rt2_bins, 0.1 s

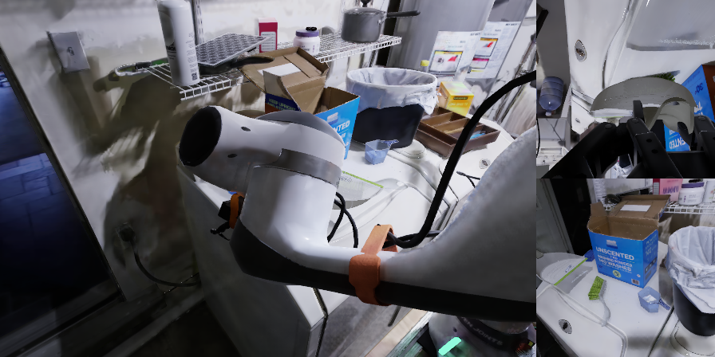R 338 196 194, 19 -70 -69, 96 26 0, 34. Camera 11 535 570, 65 -48 -58, -59 -81 1

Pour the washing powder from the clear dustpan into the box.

0 131 138 123 129 128 129 255
